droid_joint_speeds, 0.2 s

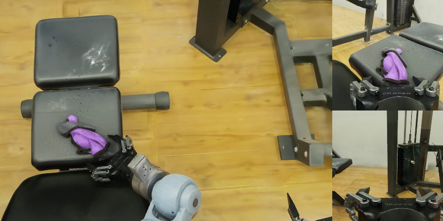R joints -96 79 33 129 10 -14 -3, 424 -208 125, 96 15 -25, 15 -99 -1, 104. L joints 40 -84 -1 -81 -43 9 -78, 597 269 4, 60 63 -49, 73 -68 1, 87. Camera 177 126 1088, 43 -3 -90, -8 -100 0

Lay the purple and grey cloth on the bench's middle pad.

[0.00, 0.00, 0.00, 0.00, 0.00, 0.00, 0.00, 0.00, 0.10, 0.05, -0.06, -0.20, -0.07, -0.17, 0.13, 0.22]
